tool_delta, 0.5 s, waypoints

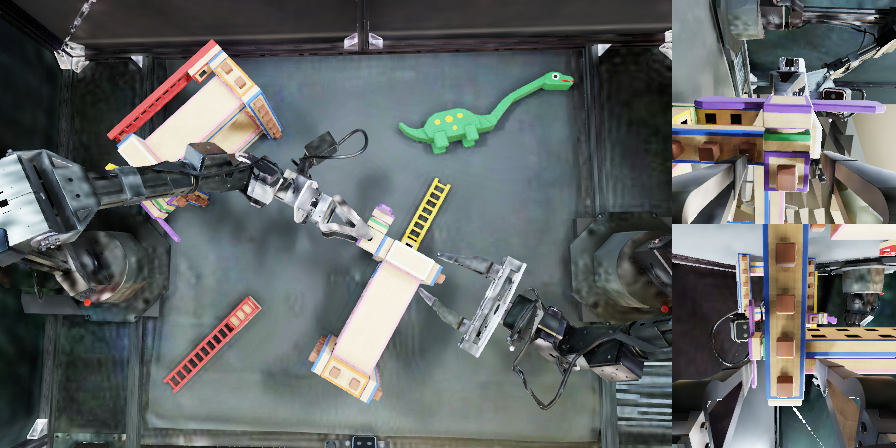R 110 693 -6, -87 8 49, -49 0 -87, 53. L 6 688 54, 90 2 -44, 3 -100 1, 52. Camera 862, -6 99 10, 100 6 0

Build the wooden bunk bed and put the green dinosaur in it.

R499499454500499500501 L495508482502499499501
